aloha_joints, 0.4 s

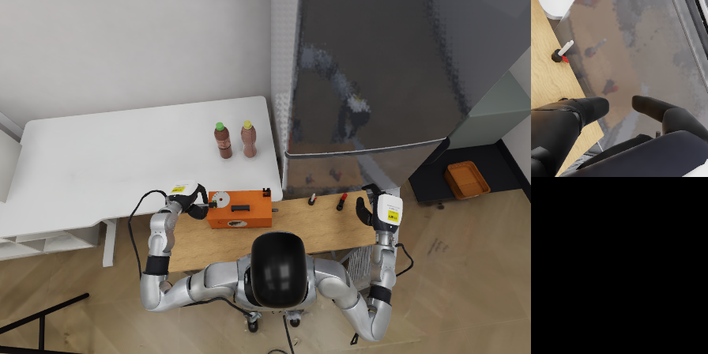R joints 45 -37 -36 -22 -15 -16 -7, 283 -313 221, 77 38 -52, 64 -35 69, 25, tips -19 103 187, -19 141 195, -18 101 111, -37 101 107, -57 105 101. L joints 22 67 32 -25 4 7 -50, 276 230 180, 1 -50 -87, 100 4 -2, 12, tips 9 106 187, 11 134 191, 12 102 112, 31 108 109, 50 113 101. Camera -112 24 1120, 46 -1 -89, -3 -100 -1
[0.389, 1.167, 0.560, -0.441, 0.071, 0.125, -0.874, 0.12, 0.009, 0.106, 0.187, 0.011, 0.134, 0.191, 0.012, 0.102, 0.112, 0.031, 0.108, 0.109, 0.050, 0.113, 0.101, 0.778, -0.643, -0.625, -0.380, -0.265, -0.272, -0.122, 0.25, -0.019, 0.103, 0.187, -0.019, 0.141, 0.195, -0.018, 0.101, 0.111, -0.037, 0.101, 0.107, -0.057, 0.105, 0.101]

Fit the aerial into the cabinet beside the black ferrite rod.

[0.126, 1.306, 0.305, -0.607, 0.043, 0.500, -0.811, 0.00, 0.009, 0.106, 0.187, 0.011, 0.134, 0.191, 0.012, 0.102, 0.112, 0.031, 0.108, 0.109, 0.050, 0.113, 0.101, 0.778, -0.643, -0.625, -0.380, -0.265, -0.272, -0.122, 0.27, -0.019, 0.103, 0.187, -0.019, 0.141, 0.195, -0.018, 0.101, 0.111, -0.038, 0.101, 0.107, -0.057, 0.105, 0.101]
